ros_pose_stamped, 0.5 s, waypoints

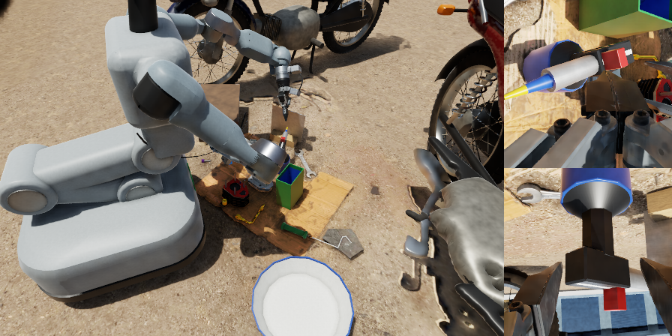R 419 83 175, 81 18 -55, -20 98 2, 55. L 539 177 259, -17 -69 -70, -65 -45 61, 0. Camera -20 -871 1109, 24 66 -71, 94 -35 0
right_pose: {position: {x: 0.4191, y: 0.0826, z: 0.1752}, orientation: {x: -0.083, y: 0.877, z: 0.056, w: 0.470}}
right_gripper: {position: 0.0553}
left_pose: {position: {x: 0.5391, y: 0.1771, z: 0.2586}, orientation: {x: 0.850, y: -0.354, z: 0.058, w: 0.385}}
left_gripper: {position: 0.0000}

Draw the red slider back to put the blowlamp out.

right_pose: {position: {x: 0.4179, y: 0.0834, z: 0.1652}, orientation: {x: -0.067, y: 0.878, z: 0.059, w: 0.470}}
right_gripper: {position: 0.0554}
left_pose: {position: {x: 0.5387, y: 0.1773, z: 0.2585}, orientation: {x: 0.851, y: -0.359, z: 0.060, w: 0.379}}
